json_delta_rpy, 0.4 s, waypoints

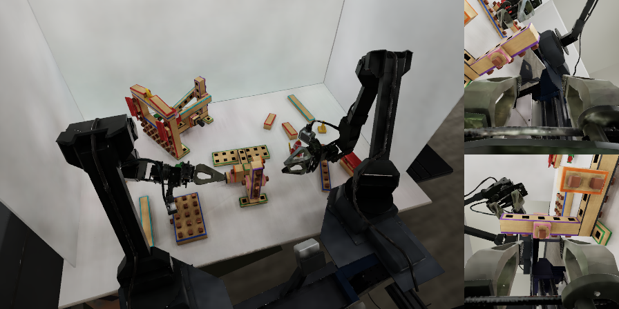R 208 -170 138, 4 99 -10, 8 -10 -99, 44. L 200 64 214, -37 -91 -19, -53 4 85, 49. Camera -220 190 828, 60 -24 -76, -38 -92 -1

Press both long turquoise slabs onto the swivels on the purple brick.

{"right": {"position": {"x": 94.8, "y": -90.4, "z": 19.7}, "rotation": {"roll": -27.6, "pitch": -6.6, "yaw": 16.3}, "grip": 0.74}, "left": {"position": {"x": -12.6, "y": 56.1, "z": 52.2}, "rotation": {"roll": 20.7, "pitch": -40.1, "yaw": -26.5}, "grip": 0.74}}
